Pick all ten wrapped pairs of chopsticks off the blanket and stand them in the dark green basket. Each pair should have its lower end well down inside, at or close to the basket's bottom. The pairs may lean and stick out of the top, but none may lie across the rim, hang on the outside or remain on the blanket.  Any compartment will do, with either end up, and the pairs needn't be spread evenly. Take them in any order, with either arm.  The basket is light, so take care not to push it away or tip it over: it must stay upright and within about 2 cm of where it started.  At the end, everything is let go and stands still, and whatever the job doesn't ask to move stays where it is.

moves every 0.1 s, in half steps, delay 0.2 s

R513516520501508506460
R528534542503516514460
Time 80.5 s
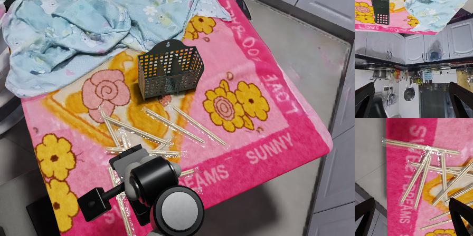C561 R503653289499600503449497586089e484596206 L438586377565562544445499583089e342601357

R527530539503514509460e518522538
R528522545503512507475e523506541
R536524552502514508490
R542532553499520509500
R528534559498516511500e522516562
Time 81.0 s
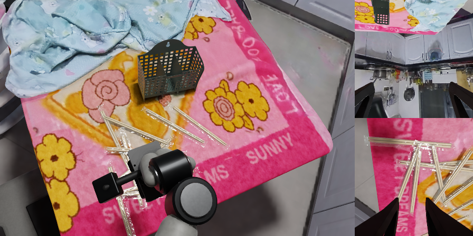C561 R507660298489599505458491591031e487602214 L438586377565562544445499583089e342601357

R527534561498516511500e526504567
R535528556499516509500
R535526561497516508500
R526536562495516511500e518504579
R521538559493516510500e518492579
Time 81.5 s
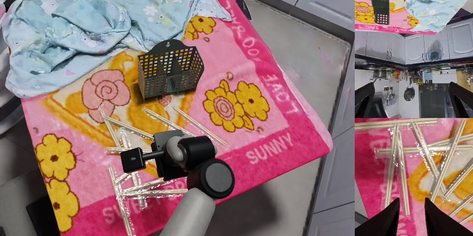C561 R515669310480598505474490596030e491607229 L438586377565562544445499583089e342601357

R523532553495516508500
R523526549495516508500
R514528540493514507500e507488566
R511524531494510506500e511478557
R511510524497506501500
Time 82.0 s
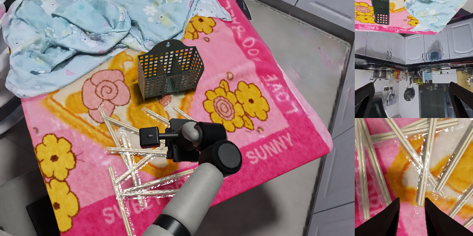C561 R520677321472596503487493599030e494608246 L438586377565562544445499583089e342601357

R508510517497504501500
R504516512496506502500
R505518508496506502500e504482531
R502514508499504502500e506476528
R505506508499502502500
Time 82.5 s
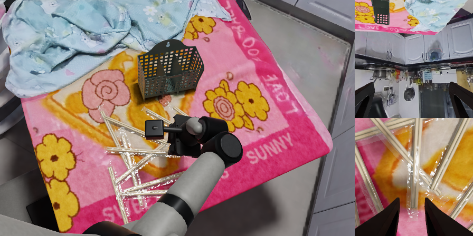C561 R521683326468595501495498600030e495606256 L438586377565562544445499583089e342601357

R502502511499502502500
R501506510499502502500
R501510506497502501500
R502510501e500486522
R497506501e502486516
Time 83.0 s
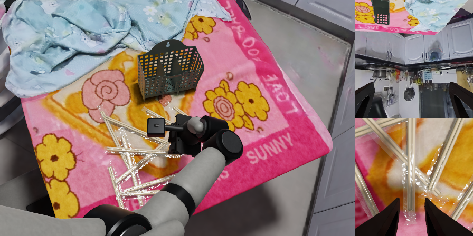C561 R522685327466594501499499600030e495603261 L438586377565562544445499583089e342601357

hold
R498496506
R498496506
R500498504
R500498504
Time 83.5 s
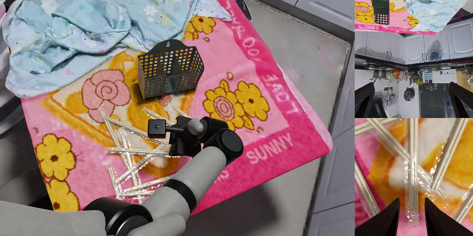C561 R522686327466594499499501600030e495602263 L438586377565562544445499583089e342601357

R498498503
hold
hold
R500498504
R500498504
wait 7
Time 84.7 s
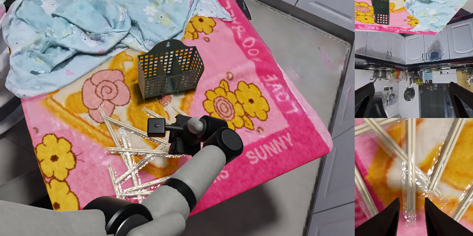C561 R522686327466594499499500600030e495602264 L438586377565562544445499583089e342601357

R497520498499502502500
R492538497
R492542497
R488538497
R493526500
R494518501
R493516500
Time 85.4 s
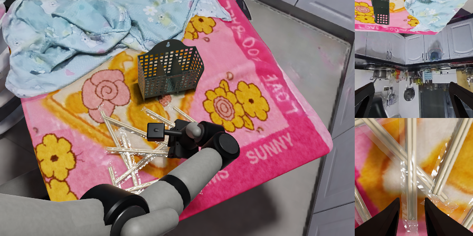C561 R522692327466594499500500600030e493604268 L438586377565562544445499583089e342601357

R494516498
R495516497
R495514497
R495510497502500501495
R495508497500500500495
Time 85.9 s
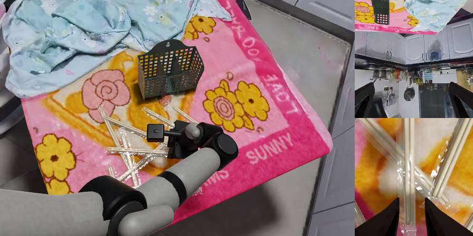C561 R522694328466594500500500600030e492605270 L438586377565562544445499583089e342601357

R496506495499500502492
R498504496499500502492
R499504497500500500492
R496506495498500499492
R497506493497500501493
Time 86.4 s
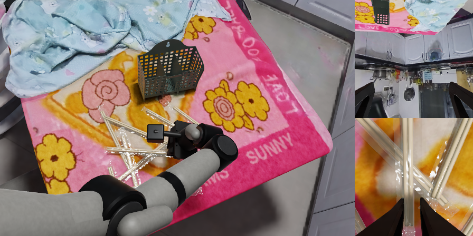C561 R522695328466594501500499600018e492606271 L438586377565562544445499583089e342601357

R502504497499502502495e500498504
R502504494498502499495
R495504497498498499495
R499504497498500499495
R504478493497502501506
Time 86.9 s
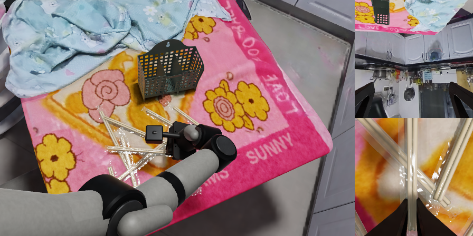C561 R521695328466594501499499600009e493605270 L438586377565562544445499583089e342601357

R501454491
R518434505507492490500
R533426515513482480500
R526428526517478478500
R519430534519476479500
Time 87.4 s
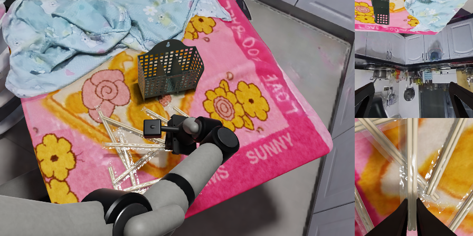C561 R521686329468595502494496600009e495600265 L438586377565562544445499583089e342601357

R520428542518476476500
R524428544517476473500
R519430551517476473500e505486492
R518430552520476473500e505490496
R518428557520478473500
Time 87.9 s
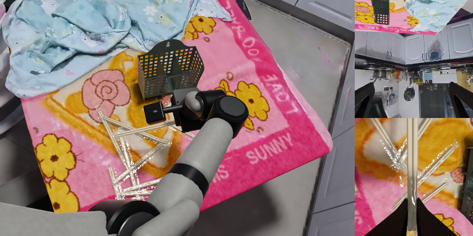C561 R525668341486598513471483594009e498592261 L438586377565562544445499583089e342601357

R517432554517478473500
R520426561520478473500
R517422569522478474500
R513426568522478474500
R513428568521478471500
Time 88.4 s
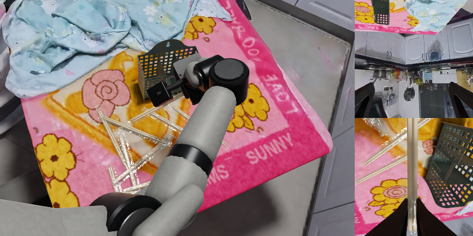C561 R529653353503596528451477584009e499588262 L438586377565562544445499583089e342601357

R513430568521478471500
R512430570520478473500
R510432569522480474500
R510436569523480472500e493502529
R514444564521480471500e491502528
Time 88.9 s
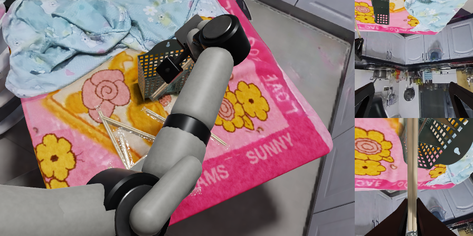C561 R533633372519585549429478566009e498585269 L438586377565562544445499583089e342601357

R510448566522480474500
R505464563521482475500
R510468554519484474500
R505480537514488483500
R505486532513492484500
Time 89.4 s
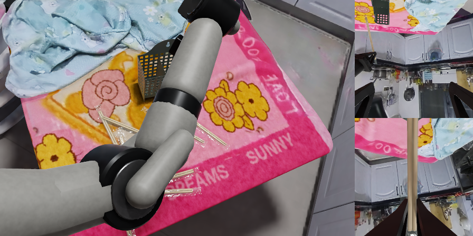C561 R536621387527569568414486549010e496584275 L438586377565562544445499583089e342601357

R506492530513492484500
R503496528510490485500
R504496524509492487500e495478511
R504494517507496490500e498472506
R501490513506498494500
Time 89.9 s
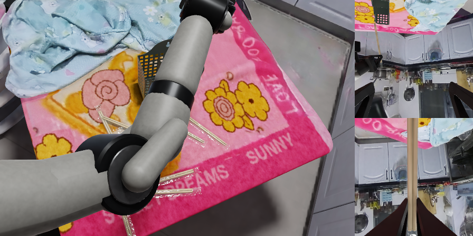C561 R537619395529558576409493540010e495584279 L438586377565562544445499583089e342601357

R504488512509498494500
R504496512507496493500
R502502511504496493500e493480510
R501506510504496493500e492476512
R501494513506496494500
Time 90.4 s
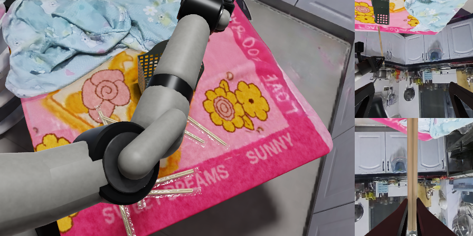C561 R538617398530552580407496537010e494580280 L438586377565562544445499583089e342601357

R504484512508498495500
R500494507
Re499492502
Re499492502
hold
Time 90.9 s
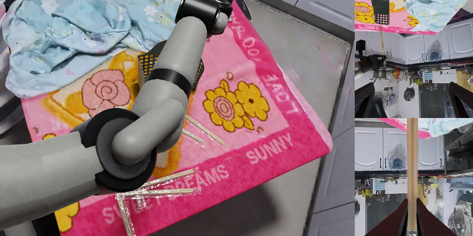C561 R537618399529550582406498535010e493578282 L438586377565562544445499583089e342601357

R499494502
R499496502
hold
hold
R497528498501500498509
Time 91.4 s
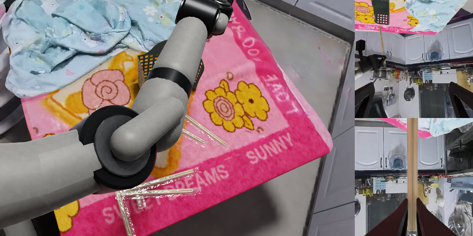C561 R538618399530550582406498535010e493577282 L438586377565562544445499583089e342601357

R494556494
R493560493
R499570487
R503570488e494516506
R499582487e489518510
R494558491
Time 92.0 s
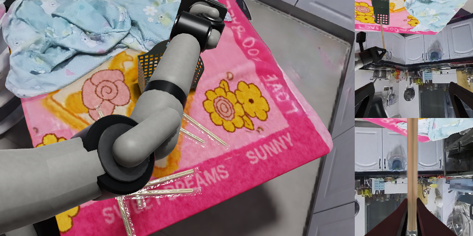C561 R537628399530548582406499535010e492582282 L438586377565562544445499583089e342601357

R495544497
R493558496
R494564491
R496556488e486510517
R496540495e484500521
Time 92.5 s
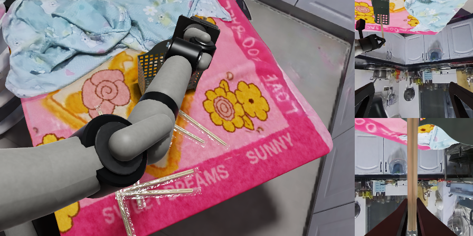C561 R536643397530548582406499535010e490586284 L438586377565562544445499583089e342601357

R496520502
R497508505
R496506502502500501520
R498508499502500501520
R501506498500500500513
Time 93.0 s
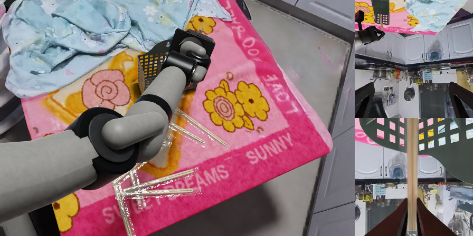C561 R536650395530549582406499535013e488588287 L438586377565562544445499583089e342601357

R501504498
hold
hold
hold
R496476483498504503495
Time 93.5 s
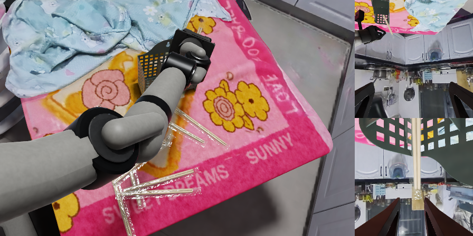C561 R536651395530549582406499535029e488587286 L438586377565562544445499583089e342601357

R490450467497506508495
R496458459492516516500
R514480457488526523500
R503502454486526529500
R489504457488524530500
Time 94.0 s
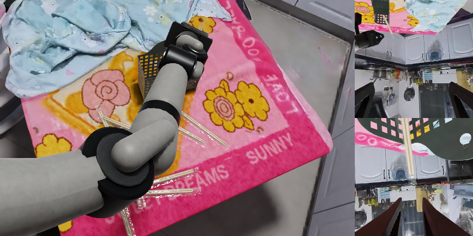C561 R533644391531554579409491541024e493583277 L438586377565562544445499583089e342601357

R492508454487524527500
R494512453487526527500
R491522451486526529500
R488526452486526529500
R487532451486524529500
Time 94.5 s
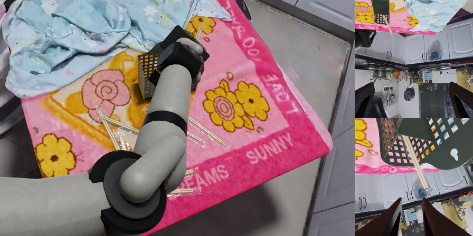C561 R530647381530570565425475562024e496581269 L438586377565562544445499583089e342601357

R484538447485524531500
R483542446483524530500
R483540449484526528500
R481540452486526529500
R482540450486526529500
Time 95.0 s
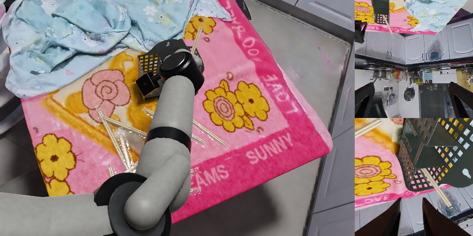C561 R527653370524583551445468578024e498581264 L438586377565562544445499583089e342601357

R485540450486526529500
R484540451486526529500
R483542453486526529500
R483542453486526529500
R483542453486526529500
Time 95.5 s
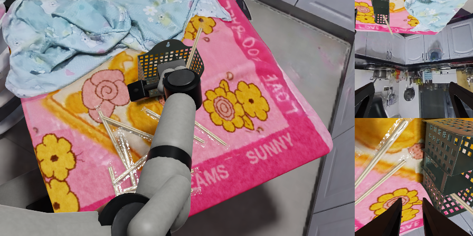C561 R521664357510593534474469592024e498585259 L438586377565562544445499583089e342601357

R484542454484528528500
R485544457484528528500
R485544457483528530500
R487544458484528528500
R487538465486524525500
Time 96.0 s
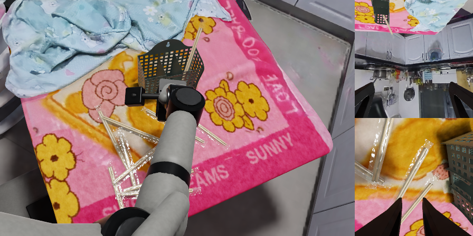C561 R517672349495597523499477597024e498588257 L438586377565562544445499583089e342601357

R490528475491516518500
R493524481492516516500e496524495
R494520487492516516500e495524497
R491524485492514516500
R489522488494512513500
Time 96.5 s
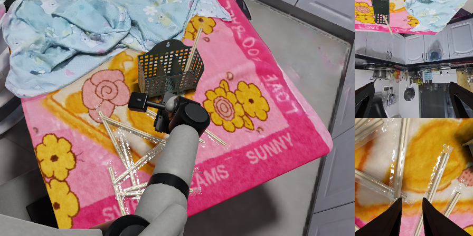C561 R515679341480597516519488597024e497593256 L438586377565562544445499583089e342601357

R492512495496508509500
R495508497497508508500
R495508497497508508500
R493512496496508509500
R493514496495508508500
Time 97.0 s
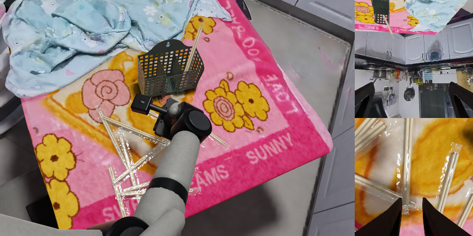C561 R514683339473595513529495595024e497596256 L438586377565562544445499583089e342601357

R493512496495508508500
R492508497497506508500
R496504500500504504500
R496502500
R496502500
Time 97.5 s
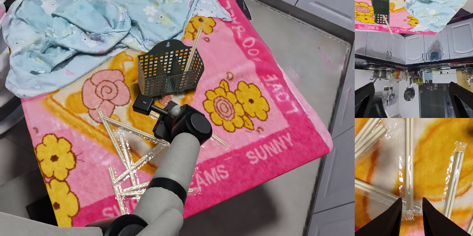C561 R513685338469594512534499594024e496598257 L438586377565562544445499583089e342601357

R497502498
R497502498
R496502500
R496502500
R497502498
R497502498
R496502500
R496502500
R496502500
R497502498
R489522498
R482542498
R484546499
R489536498
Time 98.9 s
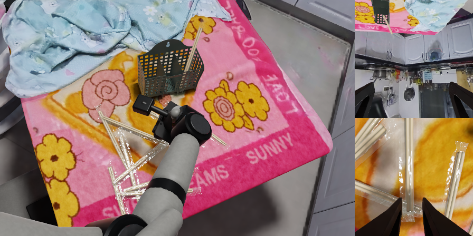C561 R513686338469594512535499594024e496598257 L438586377565562544445499583089e342601357

R496520502
R500514504
R498512503
R497512501
R497510501
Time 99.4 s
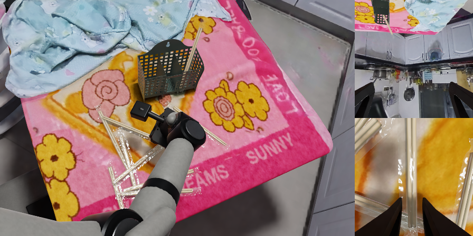C561 R512694338469594512535500594024e494602259 L438586377565562544445499583089e342601357

R497510501
R497506501499498502495
R497504501501498503495
R497502501500498500492
R497502498500500500492
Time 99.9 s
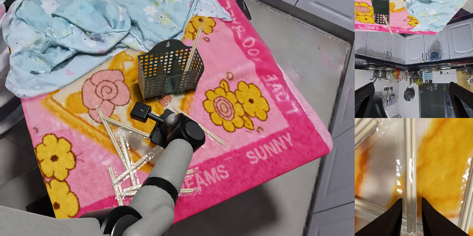C561 R512696338468594512535500594021e494603261 L438586377565562544445499583089e342601357

R497504498500500500492
R497502498499500502495
R498504496499500502495
R497504498499500502495
R498506496499500502495
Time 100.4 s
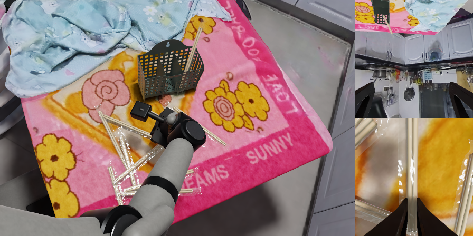C561 R512695339468594513535499594010e494603261 L438586377565562544445499583089e342601357

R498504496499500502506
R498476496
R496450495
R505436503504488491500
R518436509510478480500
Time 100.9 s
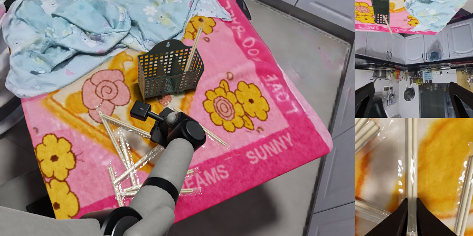C561 R510693339467593513535500594010e494602260 L438586377565562544445499583089e342601357

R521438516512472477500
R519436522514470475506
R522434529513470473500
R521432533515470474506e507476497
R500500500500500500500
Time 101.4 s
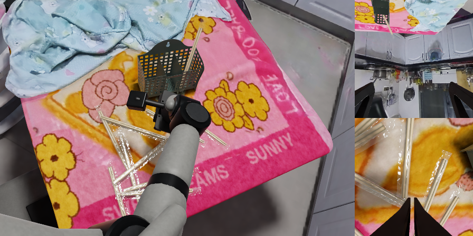C561 R514677343480597516515487598003e497594256 L438586377565562544445499583089e342601357

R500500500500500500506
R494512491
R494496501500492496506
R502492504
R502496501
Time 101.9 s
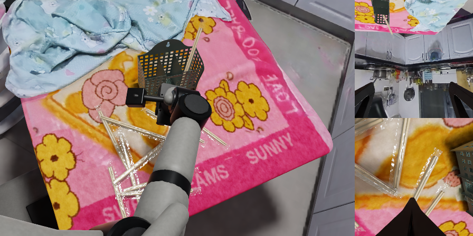C561 R515674345484597517506483598000e498593255 L438586377565562544445499583089e342601357

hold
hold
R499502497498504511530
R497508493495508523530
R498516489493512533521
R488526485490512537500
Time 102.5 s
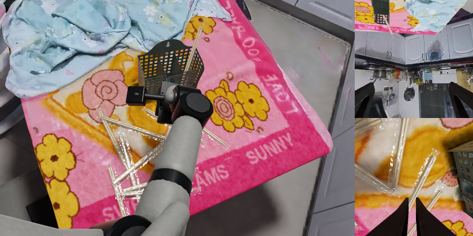C561 R515672345482597517507484598017e498593256 L438586377565562544445499583089e342601357

R484534487492512538500
R485534493493510533500
R486526496495506523500
R484520502497504515500
R488516504500504512500
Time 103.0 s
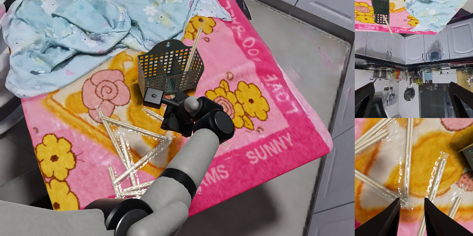C561 R516678342459590514521495598029e496598263 L438586377565562544445499583089e342601357

R493518500499504509500
R491520496497502508500
R492516497497500505500
R494512498498500506500
R494512498
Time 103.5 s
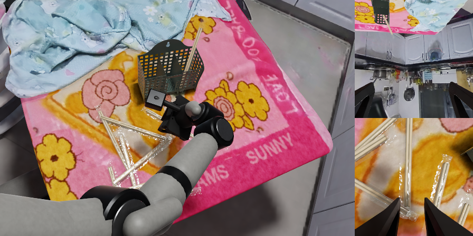C561 R515682342452587514525497597029e494601267 L438586377565562544445499583089e342601357

R493516496497502505500
R491514496
R494508498
R497506498e499494509
R497504498e499494509
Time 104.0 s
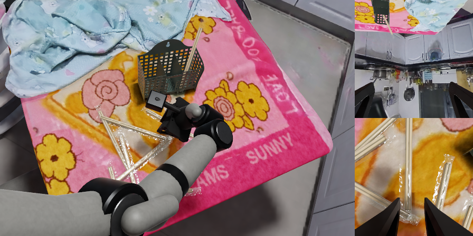C561 R514684342450586514526499597029e493602270 L438586377565562544445499583089e342601357

hold
R500494504
R498496503
R495498504
hold
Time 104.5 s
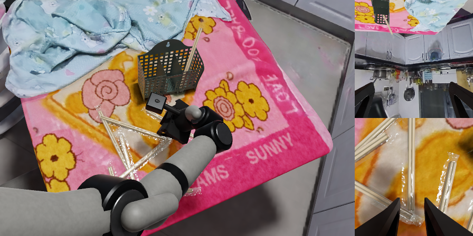C561 R514685341450586513526500597029e493602271 L438586377565562544445499583089e342601357

hold
hold
hold
hold
hold
hold
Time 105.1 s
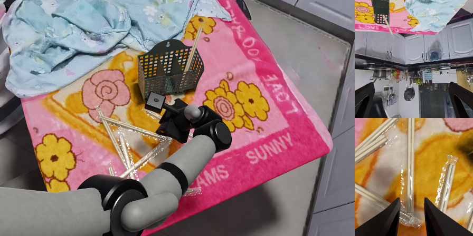C561 R514685341450585514526500597029e493602271 L438586377565562544445499583089e342601357

R499522497501502503500
R497544493
R491552492
R480548494
R484528499
R487522499
R491518496
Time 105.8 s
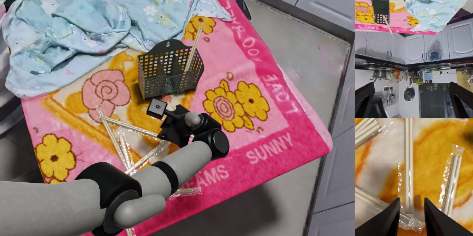C561 R515692341450585516528499596029e490607275 L438586377565562544445499583089e342601357

R492516497
R491514496
R491514496
R493510496499498502495
R493508496499500502495e496500509
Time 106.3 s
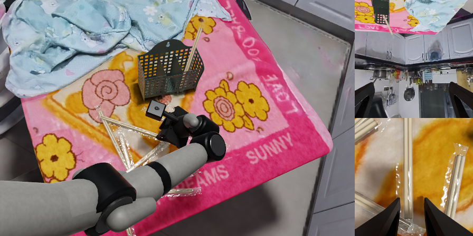C561 R514694341449585516527499596029e488610276 L438586377565562544445499583089e342601357

R493508496499498502492e499494509
R496506495499500502492
R495504497497500501492
R491506496497498501492
R502500497499500502493e498510496
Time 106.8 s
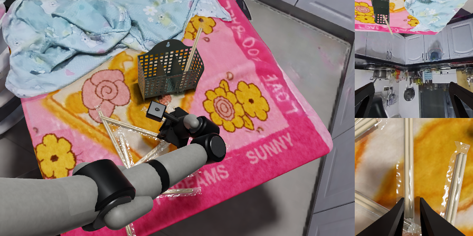C561 R515695341449585516527498596018e488610278 L438586377565562544445499583089e342601357

R499502497499500502495e496512495
R496506495497500501495
R490510493497500501495
R498504496499502502495
R504478493499502502506e518448512
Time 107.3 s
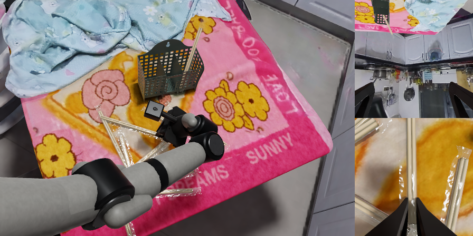C561 R513695342449585514526499597009e488610278 L438586377565562544445499583089e342601357

R503456492
R517436499497490491500
R532420521501480479500
R524418540505472474500
R519424536502470475500
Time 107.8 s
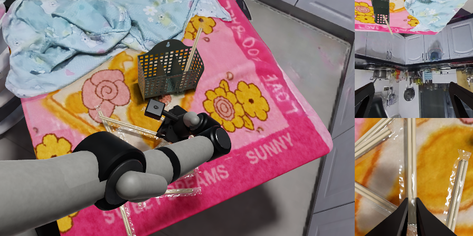C561 R514687340450586512523500597009e491595284 L438586377565562544445499583089e342601357

R524424532500472471500
R527422536501474469500
R525418542502476468500
R526418545503476469500
R524420544502476468500e471448526
